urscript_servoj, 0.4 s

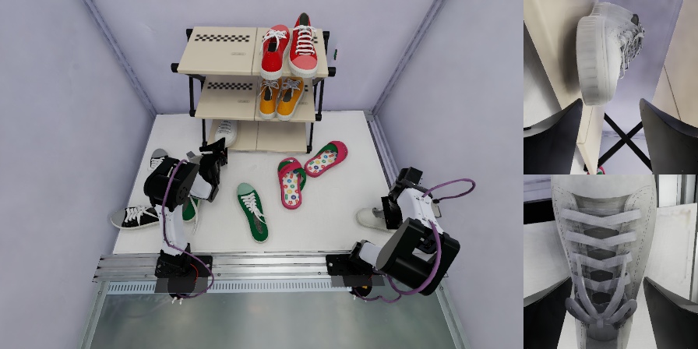R joints -33 71 39 -45 26 62, 155 -458 46, -6 -48 -88, -99 12 0, 76. L joints -16 119 39 75 -20 -91, 479 190 91, 99 6 -8, 8 -2 100, 60. Camera -113 16 849, 50 1 -86, -1 -100 -1
servoj([-0.5707, 1.2432, 0.6809, -0.7823, 0.4542, 1.0786]) # right
rq_move(34) # right
servoj([-0.2864, 2.0741, 0.6730, 1.3089, -0.3441, -1.5806]) # left
rq_move(82) # left

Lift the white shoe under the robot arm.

servoj([-0.5769, 1.2690, 0.6607, -0.7449, 0.4593, 1.0803]) # right
rq_move(150) # right
servoj([-0.2782, 2.0762, 0.6755, 1.3157, -0.3326, -1.5715]) # left
rq_move(81) # left
